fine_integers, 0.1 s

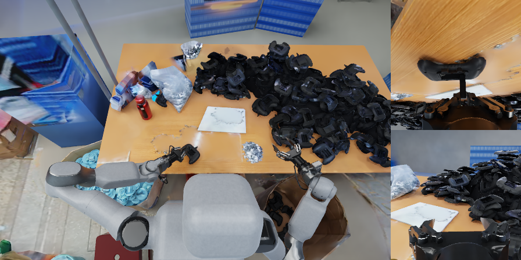R 426 -448 177, 89 37 -28, 38 -92 2, 88. L 441 37 55, 61 -64 -46, 73 68 3, 11. Camera 3 25 1147, 45 -2 -89, -1 -100 2
42583,-44830,17740,-22973,-4727,-17357,8780,44120,3728,5467,8483,19026,-4785,1116

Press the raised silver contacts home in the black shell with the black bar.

42583,-44829,17740,-22973,-4727,-17357,8780,44027,3710,6152,8484,19011,-4795,0
